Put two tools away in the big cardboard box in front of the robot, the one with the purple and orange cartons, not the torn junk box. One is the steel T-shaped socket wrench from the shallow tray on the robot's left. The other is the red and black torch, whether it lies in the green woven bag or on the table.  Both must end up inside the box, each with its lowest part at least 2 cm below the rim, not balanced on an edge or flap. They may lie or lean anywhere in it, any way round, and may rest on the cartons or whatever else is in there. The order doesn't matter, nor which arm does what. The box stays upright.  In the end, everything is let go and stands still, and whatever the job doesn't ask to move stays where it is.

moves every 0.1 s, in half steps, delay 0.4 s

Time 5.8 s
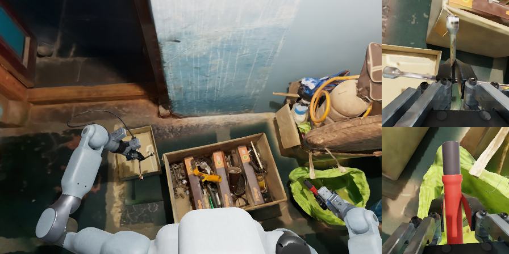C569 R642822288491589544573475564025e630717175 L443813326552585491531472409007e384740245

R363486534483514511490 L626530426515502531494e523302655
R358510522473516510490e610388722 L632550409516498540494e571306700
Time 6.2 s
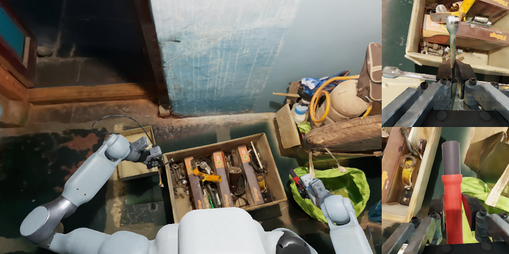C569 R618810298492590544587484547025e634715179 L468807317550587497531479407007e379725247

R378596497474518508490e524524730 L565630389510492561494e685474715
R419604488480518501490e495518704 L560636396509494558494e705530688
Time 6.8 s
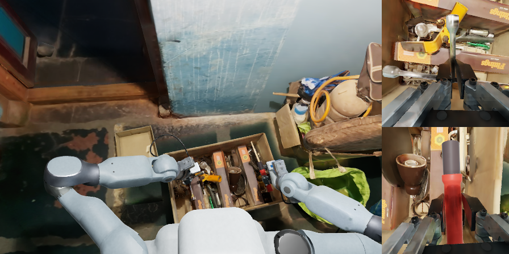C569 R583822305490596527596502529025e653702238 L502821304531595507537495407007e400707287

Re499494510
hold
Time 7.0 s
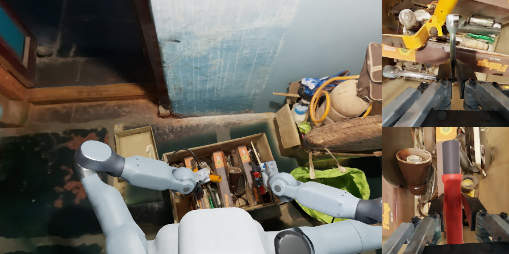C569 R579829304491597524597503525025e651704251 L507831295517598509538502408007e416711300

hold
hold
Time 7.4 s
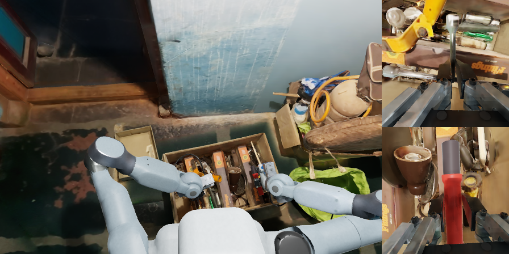C569 R578832303491597523597503524025e650703255 L509834293514599509537503407007e423713303

hold
R496530499 L501530503
R494560498 L502558505
R501564492 L500564500
R505554493e471504568 L500552500500500500494e541498517
R503542497e470498566 L500540500e545482522
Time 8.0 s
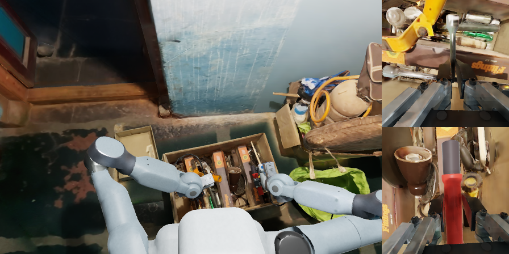C569 R578832303491597524597503524025e650704257 L509835294514599509537503407007e423714303

R506532500 L494532506
R504518499 L496518505
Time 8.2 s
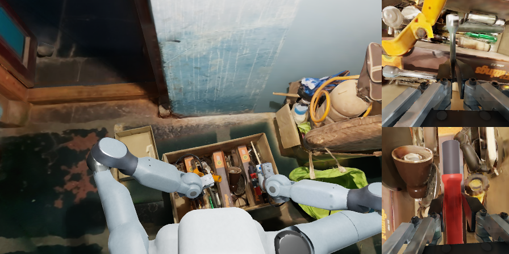C569 R577838304491597524597504524025e648705263 L509841294514599509537503407007e425716304

R501508496 L500506500
R501502496
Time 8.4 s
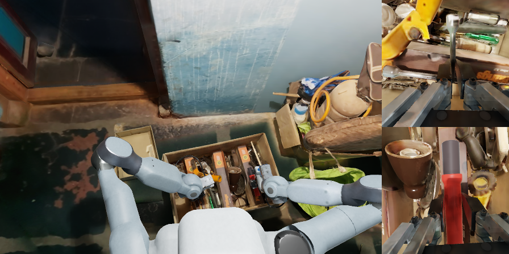C569 R576843303490597523597504523025e646706268 L510845294515598508538502408007e428717305

hold
hold
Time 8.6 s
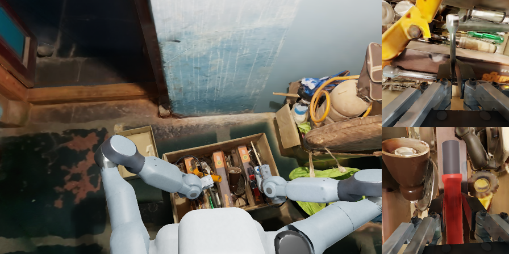C569 R577846303491597524597503524025e643706272 L509848295514599509537503407007e431716306

R501500498501500498522 L503502499500502500524
R501500498501500498522 L503500499500502500524
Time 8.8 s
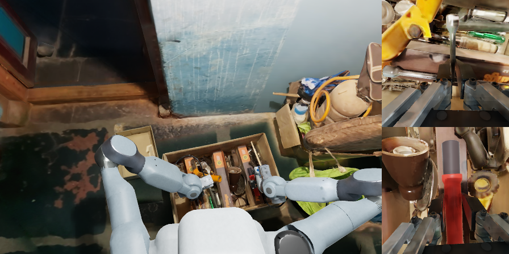C569 R577846303491597523597503524025e643706273 L509848295514599509537503407007e431716306

R497502497500498500518 L500500500500500500518
R497502497500498500505 L498500499500500500505
hold
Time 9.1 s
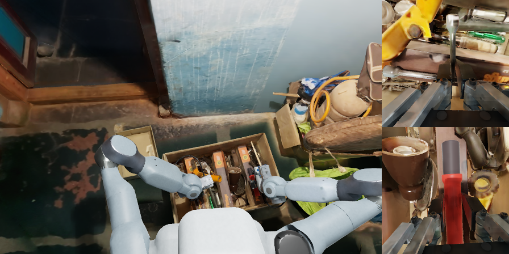C569 R577846303491597524597503524026e643706273 L509848295514599509537503407009e431716306

hold
hold
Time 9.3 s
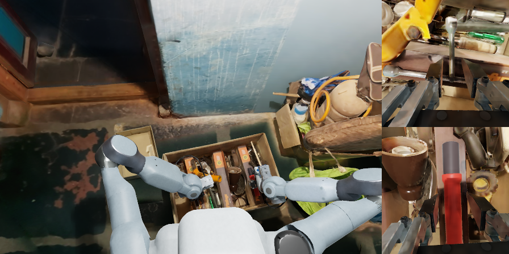C569 R577846303492597524597502524041e643706273 L509848295515599509537503407025e431717306

R502478494 L496478499
R503454492 L497454497
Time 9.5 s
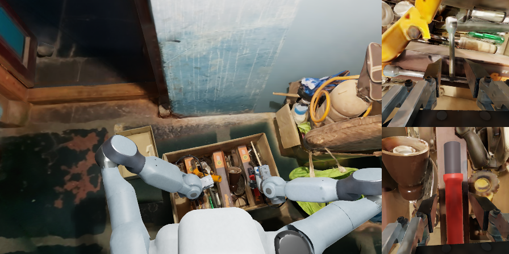C569 R577847303492597524597503524045e643706273 L509848295515599509537503407029e431716306

R498420493500502500525 L496418499501502498530
R496396492503502499525e535466408 L497396497499502497530e485402501
R492384493504502499517 L496384499501502496520e488386498
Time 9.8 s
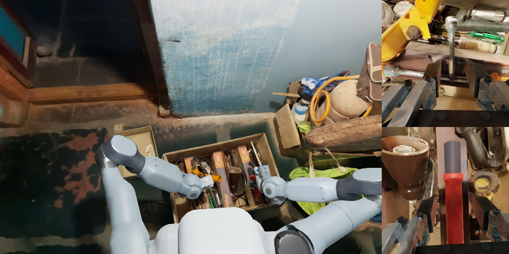C569 R577847303492597524597502524045e643706273 L509848295515599509537503407030e431716306

R491384490504502499500 L494384500503504497505
R488428498 L495432496
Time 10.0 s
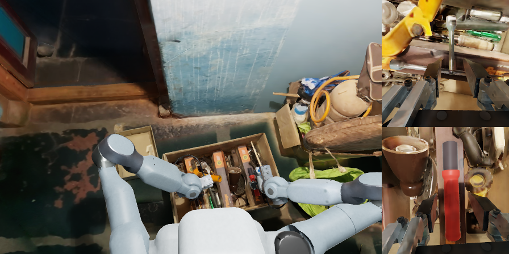C569 R578841302493597523597501524049e646703267 L508842294514599508537503407035e429711306

R487472506505500504500 L504476501
R497496503
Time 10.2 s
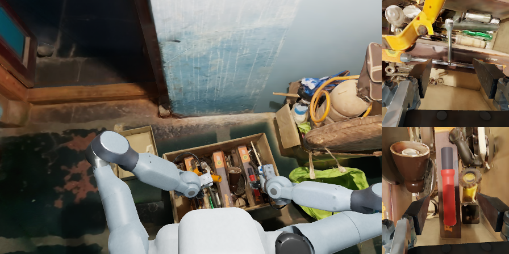C569 R579830300494597523597500523067e650701257 L508831294515599508537502407057e427702306

hold
hold
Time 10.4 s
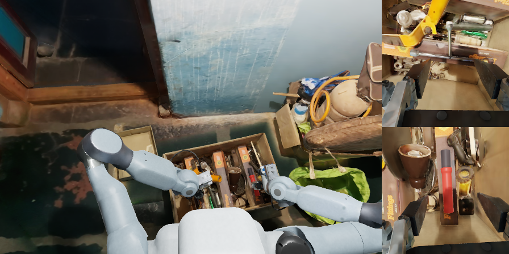C569 R579822299496597524597499523069e652700248 L507823293516598508536502407059e425694305

hold
hold
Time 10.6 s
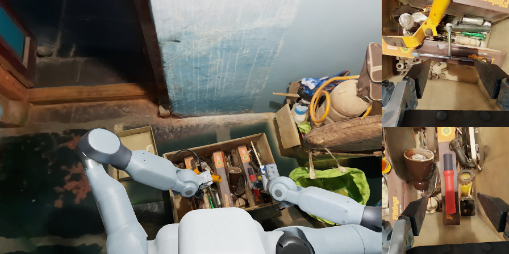C569 R578818299495597525597500523070e652701244 L507820293517598508536502407059e424692304

hold
hold
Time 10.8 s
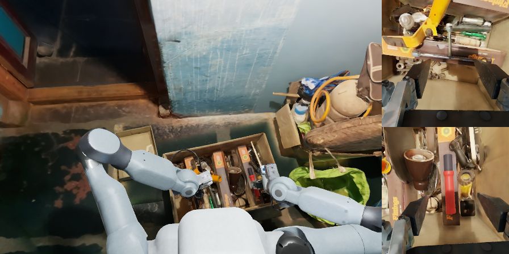C569 R578818300494597526597500523070e652701244 L507820293516598508536502407059e424692304

hold
hold
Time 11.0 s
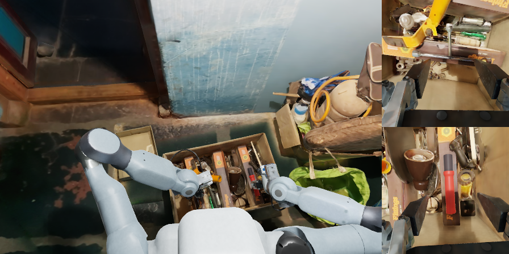C569 R578818300494597526597500523070e652701244 L507820293516598508536502407059e424692304

hold
hold
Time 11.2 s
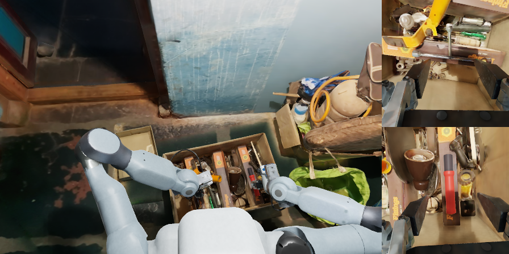C569 R578818300494596526597500523070e652701244 L507820293516598508536502407059e424692304

hold
hold
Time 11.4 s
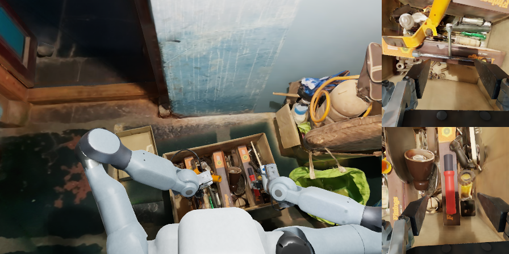C569 R578818300494596526597500523070e652701244 L507820293516598508536502407059e424692304

hold
hold
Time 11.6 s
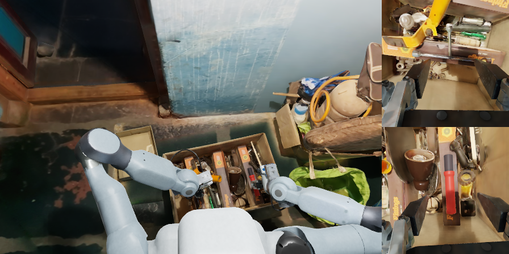C569 R578818300494596526597500523070e652701244 L507820293516598508536502407059e424692304

done
